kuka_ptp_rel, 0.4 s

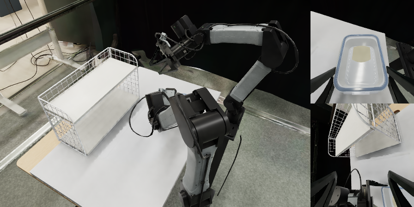R joints -5 73 58 -31 -41 35, 344 -150 237, 58 61 -54, -9 -61 -78, 98. L joints -38 96 39 17 41 13, 231 -97 93, 4 -88 -48, -96 -17 24, 91. Camera -19 528 774, 34 -63 -70, -88 -48 0

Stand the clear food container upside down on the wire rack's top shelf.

R: PTP_REL {A1 3.77, A2 -1.27, A3 -20.46, A4 43.76, A5 -2.51, A6 34.24}
L: PTP_REL {A1 10.21, A2 -26.30, A3 -14.20, A4 -2.67, A5 -2.58, A6 -29.72}
L: GRIP(80.7)
